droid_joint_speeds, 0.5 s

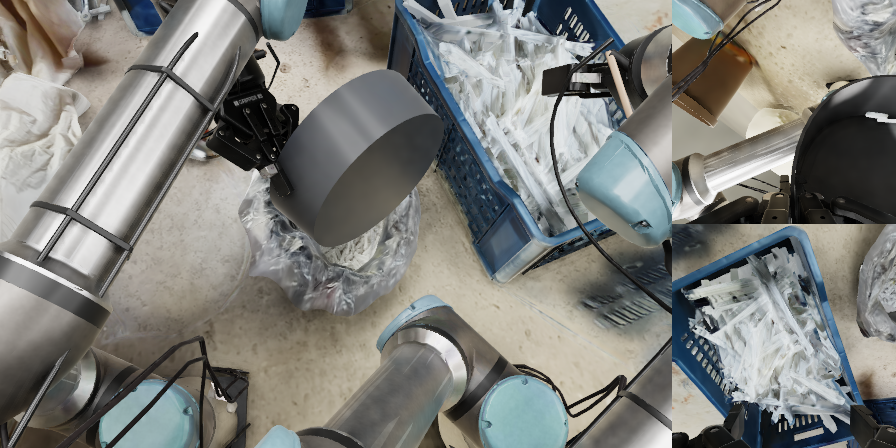R joints 45 -126 112 -95 -71 -41, 372 -301 412, 46 1 -89, 1 100 2, 88. L joints 67 -85 91 -35 -138 -236, 268 56 384, -82 -46 -33, 57 -65 -51, 6. Camera 14 -4 978, 32 0 -95, -1 -100 -1

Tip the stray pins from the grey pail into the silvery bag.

[0.00, 0.00, 0.00, 0.00, 0.00, 0.00, 0.00, 0.10, 0.26, -0.05, 0.31, 0.02, 0.47, 1.00]
